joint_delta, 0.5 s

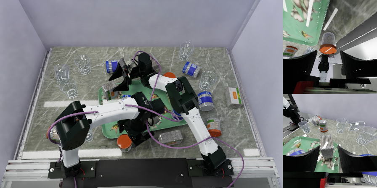R joints 32 152 111 42 -81 0, 401 144 93, -39 92 0, 92 39 2, 65. L joints -64 105 82 -74 1 -9, 114 61 92, -8 11 -99, -82 -58 0, 84. Camera -180 23 962, 51 -2 -86, -2 -100 2

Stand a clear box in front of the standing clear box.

R500520479525505493499 L452277377556452409501
